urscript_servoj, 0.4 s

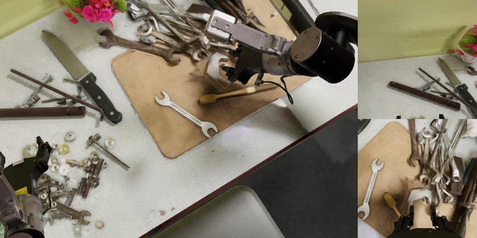R joints 17 59 -26 -121 60 68 -8, 424 -216 97, 49 22 -84, 59 -79 14, 29. L joints 7 18 0 -125 -27 61 8, 466 229 115, 81 -13 -57, -14 -99 3, 71. Camera 188 49 941, 21 -13 -97, -51 -86 0
servoj([0.2981, 1.0266, -0.4571, -2.1071, 1.0520, 1.1881, -0.1444]) # right
rq_move(151) # right
servoj([0.1164, 0.3153, 0.0083, -2.1768, -0.4733, 1.0596, 0.1387]) # left
rq_move(0) # left

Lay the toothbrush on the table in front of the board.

servoj([0.9551, 1.1540, -1.1545, -2.0094, 1.0288, 1.1900, 0.1359]) # right
rq_move(153) # right
